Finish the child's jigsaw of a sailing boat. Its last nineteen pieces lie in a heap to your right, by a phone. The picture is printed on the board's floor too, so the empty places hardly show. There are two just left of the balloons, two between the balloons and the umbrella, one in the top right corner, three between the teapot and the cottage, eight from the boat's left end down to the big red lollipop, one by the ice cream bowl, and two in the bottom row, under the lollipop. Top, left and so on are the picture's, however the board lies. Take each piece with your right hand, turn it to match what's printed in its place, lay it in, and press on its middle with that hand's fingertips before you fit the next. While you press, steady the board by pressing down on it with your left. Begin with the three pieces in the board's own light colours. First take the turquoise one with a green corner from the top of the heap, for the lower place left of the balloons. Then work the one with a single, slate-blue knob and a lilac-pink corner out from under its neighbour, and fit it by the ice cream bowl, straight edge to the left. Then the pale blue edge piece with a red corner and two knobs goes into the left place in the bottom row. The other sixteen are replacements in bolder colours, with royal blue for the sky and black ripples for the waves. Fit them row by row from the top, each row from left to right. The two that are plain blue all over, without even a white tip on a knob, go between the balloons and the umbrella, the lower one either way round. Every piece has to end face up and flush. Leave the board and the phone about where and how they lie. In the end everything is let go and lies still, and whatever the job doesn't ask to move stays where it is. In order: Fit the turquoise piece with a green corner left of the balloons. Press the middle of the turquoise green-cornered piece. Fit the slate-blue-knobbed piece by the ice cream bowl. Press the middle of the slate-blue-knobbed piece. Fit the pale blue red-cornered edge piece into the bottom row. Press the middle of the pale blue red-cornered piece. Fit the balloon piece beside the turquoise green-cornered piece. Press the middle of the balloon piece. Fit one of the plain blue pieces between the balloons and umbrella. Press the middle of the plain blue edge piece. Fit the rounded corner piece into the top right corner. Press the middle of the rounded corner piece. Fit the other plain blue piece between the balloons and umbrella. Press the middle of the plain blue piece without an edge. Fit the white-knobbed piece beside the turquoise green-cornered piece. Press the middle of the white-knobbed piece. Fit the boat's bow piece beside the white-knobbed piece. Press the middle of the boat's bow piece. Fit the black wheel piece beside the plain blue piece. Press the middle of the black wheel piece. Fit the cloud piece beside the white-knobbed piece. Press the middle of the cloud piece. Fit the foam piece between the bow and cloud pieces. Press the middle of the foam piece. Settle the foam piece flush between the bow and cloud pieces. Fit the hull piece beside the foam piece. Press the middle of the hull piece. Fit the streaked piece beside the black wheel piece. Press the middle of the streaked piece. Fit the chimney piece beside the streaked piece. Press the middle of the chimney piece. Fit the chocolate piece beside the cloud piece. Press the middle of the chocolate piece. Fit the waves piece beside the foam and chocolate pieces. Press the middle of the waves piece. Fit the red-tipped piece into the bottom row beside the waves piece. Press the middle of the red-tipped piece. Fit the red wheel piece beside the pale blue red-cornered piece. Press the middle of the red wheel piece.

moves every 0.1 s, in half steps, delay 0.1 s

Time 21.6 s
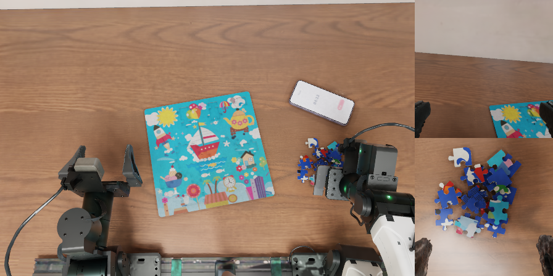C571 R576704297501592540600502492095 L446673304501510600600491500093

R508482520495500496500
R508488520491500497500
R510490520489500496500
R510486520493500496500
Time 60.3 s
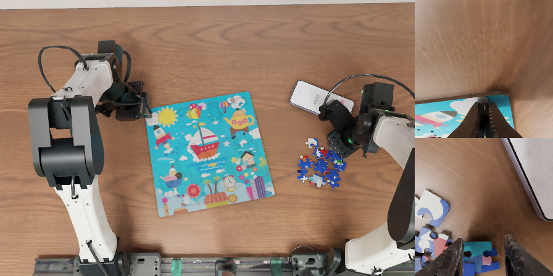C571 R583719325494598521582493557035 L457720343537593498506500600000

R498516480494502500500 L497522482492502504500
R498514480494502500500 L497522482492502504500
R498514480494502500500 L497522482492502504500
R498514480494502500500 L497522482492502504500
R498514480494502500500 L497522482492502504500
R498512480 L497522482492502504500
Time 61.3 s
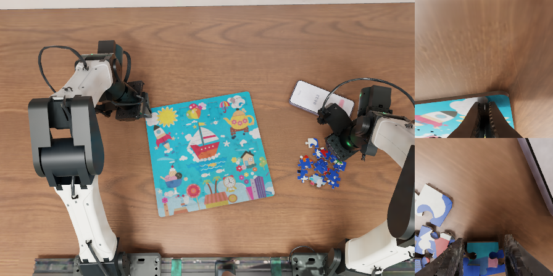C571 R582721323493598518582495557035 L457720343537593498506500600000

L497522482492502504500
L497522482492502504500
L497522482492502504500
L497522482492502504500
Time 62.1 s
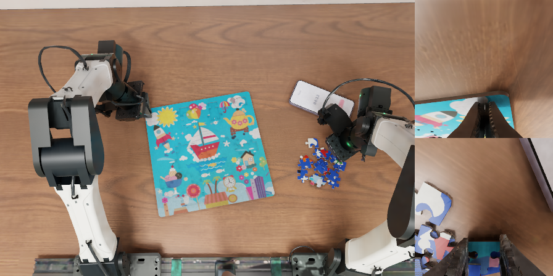C571 R583721322494598518583495556027 L457720343537593498506500600000

L497522482492502504500
L497522482492502504500
R500498506500500500506 L497522482492502504500
R500498513 L497522482492502504500
R499496521 L497522482492502504500
R497494527 L497522482492502504500
R499486529505498497500 L497522482492502504500
R503476530509498497500 L497522482492502504500
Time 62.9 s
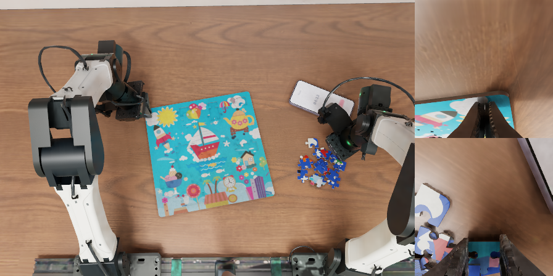C571 R583721323494598517583496556027 L457720343537593498506500600000

R504464533514498496500 L497522482492502504500
R504450537518498496500 L497522482492502504500
R503452537518498496500 L497522482492502504500
R503454537518498497500 L497522482492502504500
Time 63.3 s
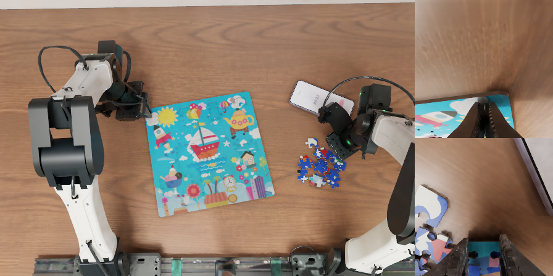C571 R583720323494598518583495555027 L457720343537593498506500600000

R501460534516498497500 L497522482492502504500
R502462532513498498500 L497522482492502504500
R502462532513498498500 L497522482492502504500
R502462532515498499500 L497522482492502504500
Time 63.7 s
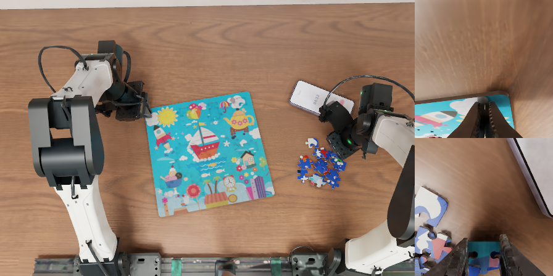C571 R583719324494598519583494555027 L457720343537593498506500600000

R501468528513498498500 L497522482492502504500
R499478516509498499500 L497522482492502504500
R497490509 L497522482492502504500
R496496505 L497522482492502504500
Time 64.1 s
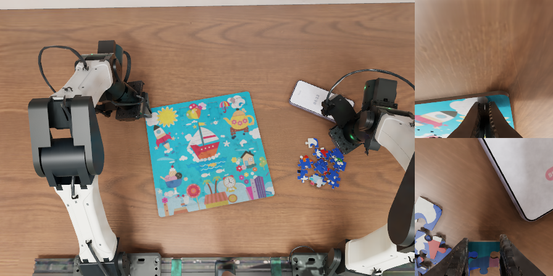C571 R584715327496597524583490555027 L457720343537593498506500600000

R497498503 L497522482494502504500
R497500503 L497522482492502504500
L497522482492502504500
L497522482492502504500
L497522482492502504500
L497522482492502504500
L497522482492502504500
R477492494497488501500 L497522482492502504500
R454484487497478501500 L497522482492502504500
R431480479497472501500 L497522482492502504500
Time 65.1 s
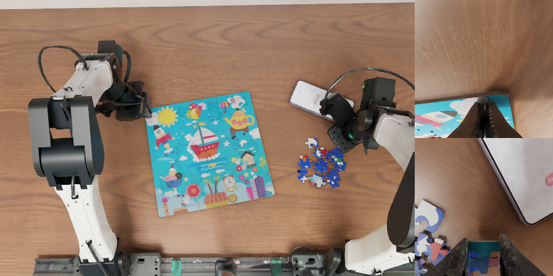C571 R582715327495597525581490558027 L457720343537593498506500600000

R420482474497474501500 L497522482492502504500
R419490465496476501500 L497522482492502504500
R447502463493486502500 L497522482492502504500
R449510458489490501500 L497522482492502504500
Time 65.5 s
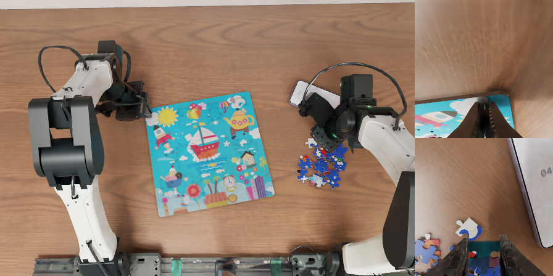C571 R568709328491596527570487570027 L457720343537593498506500600000

R442518447487488500500 L497522482492502504500
R425518441485484499500 L497522482492502504500
R454518449487492500500 L497522482492502504500
R457520452488494498500 L497522482492502504500
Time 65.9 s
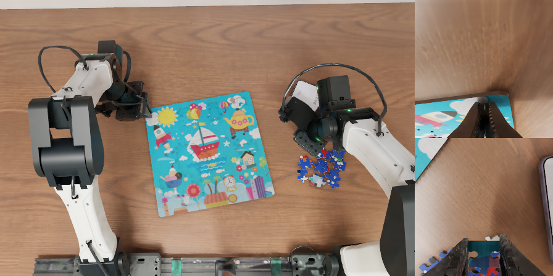C571 R557707325487596526562488578027 L457720343537593498506500600000

R449520449486492497500 L497522482492502504500
R432520444487486496500 L497522482492502504500
R461520453487494496500 L497522482492502504500
R463518458489496494500 L497522482492502504500
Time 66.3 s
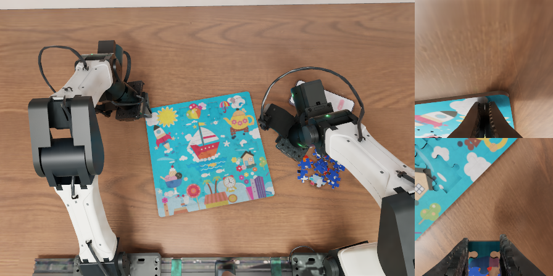C571 R545707320484596523554489584027 L457720343537593498506500600000

R456516460491492495500 L497522482492502504500
R438514458491488495500 L497522482492502504500
R462514468491494495500 L497522482492502504500
R460512474492494493500 L497522482492502504500
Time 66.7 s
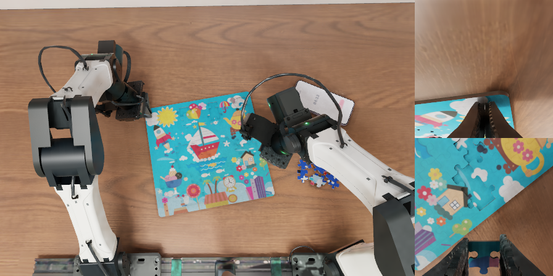C571 R534707315482596520545490589027 L457720343537593498506500600000

R451512475494492494500 L497522482492502504500
R434516472492486493500 L497522482492502504500
R459522476492494493500 L497522482492502504500
R461524479491494491500 L497522482492502504500
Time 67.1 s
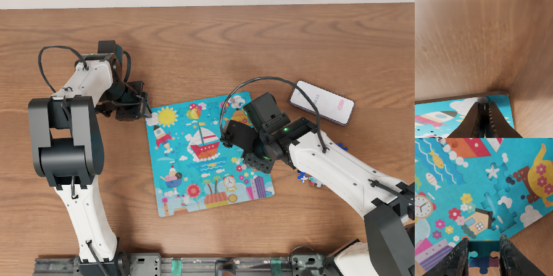C571 R523706312479596518536490593027 L457720343537593498506500600000

R453524478492492491500 L497522482494502504500
R435524472492486491500 L497522482492502504500
R461524479492494491500 L497522482492502504500
R460524480492494491500 L497522482492502504500
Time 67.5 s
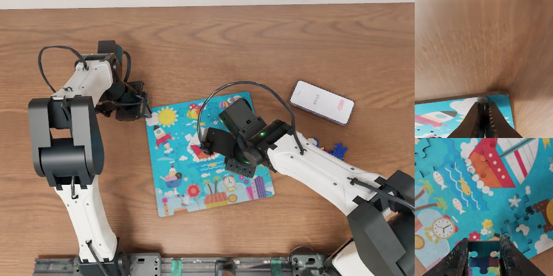C571 R512706309478596515527491596027 L457720343537593498506500600000

R454526479492492491500 L497522482492502504500
R435528472492486491500 L497522482492502504500
R461528479493492489500 L497522482492502504500
R460528480493492489500 L497522482492502504500
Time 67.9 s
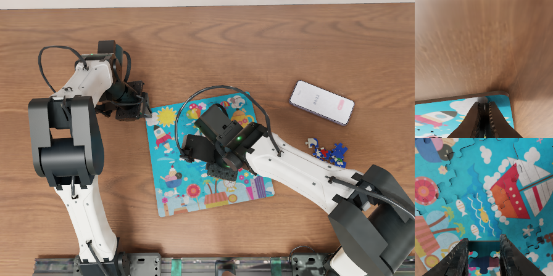C571 R501706306477596513519491598027 L457720343537593498506500600000

R454530479493490489500 L497522482492502504500
R437532475495486490500 L497522482492502504500
R461532479493490489500 L497522482492502504500
R462534481493492489500 L497522482492502504500
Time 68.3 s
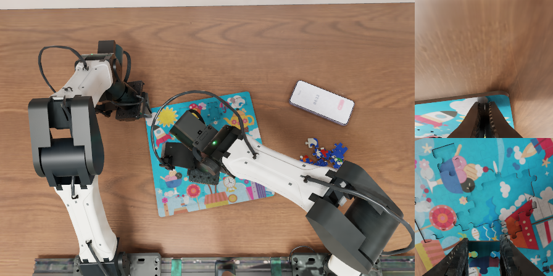C571 R490707303476597510509492599027 L457720343537593498506500600000

R454536480493490489500 L497522482492502504500
R437538475495484490500 L497522482492502504500
R461538479495488490500 L497522482492502504500
R466538482495488490500 L497522482492502504500
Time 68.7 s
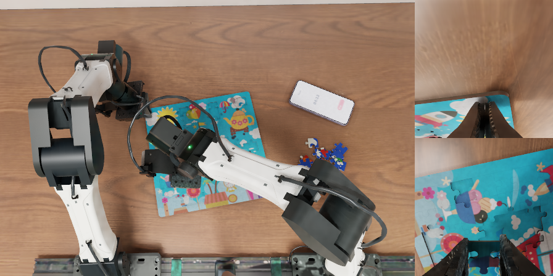C571 R479708300476597508501492600027 L457720343537593498506500600000

R470540484496488488500 L497522482492502504500
R464542482495484490500 L497522482492502504500
R473544480494486487500 L497522482492502504500
R487540487493490489500 L497522482492502504500
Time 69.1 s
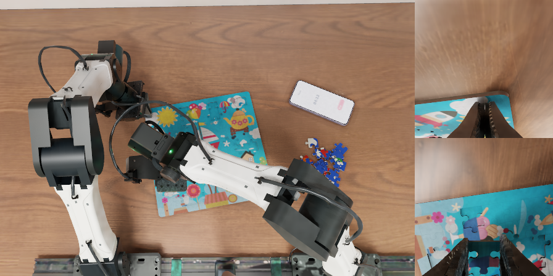C571 R471709298476597506494492599027 L457720343537593498506500600000

R491540489495488490500 L497522482492502504500
R493540489495484490500 L497522482492502504500
R494542487495482490500 L497522482492502504500
R498544487493482489500 L497522482492502504500
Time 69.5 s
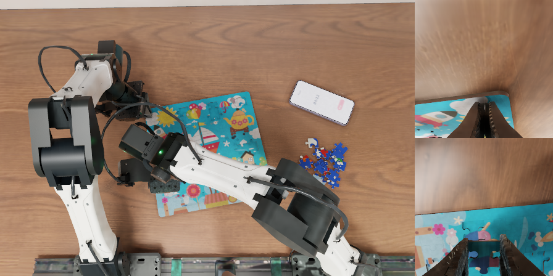C571 R467710297476597505487492599027 L457720343537593498506500600000

R504542489493488489500 L497522482492502504500
R508544490493492489500 L497522482492502504500
R511546491495496490500 L497522482492502504500
R513548492495496490500 L497522482492502504500
